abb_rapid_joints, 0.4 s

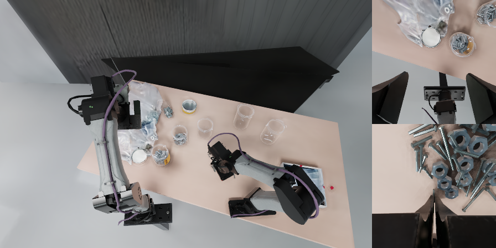R joints 36 74 30 -34 4 11, 150 -126 15, 21 7 -97, 41 -91 2, 2. L joints 11 85 111 -88 6 10, 271 269 326, 48 -1 -88, -2 -100 0, 87. Camera -125 49 954, 53 -1 -85, -5 -100 -2
T_ROB_R: MoveAbsJ [35.6,73.6,29.9,-33.9,3.7,10.8], vmax, fine, tool0;
T_ROB_R: g_MoveTo 1.7;
T_ROB_L: MoveAbsJ [10.6,84.9,110.9,-88.0,6.0,10.3], vmax, fine, tool0;
T_ROB_L: g_MoveTo 87.0;

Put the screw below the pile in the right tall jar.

T_ROB_R: MoveAbsJ [24.3,68.7,43.3,-51.1,1.7,0.7], vmax, fine, tool0;
T_ROB_R: g_MoveTo 0.0;
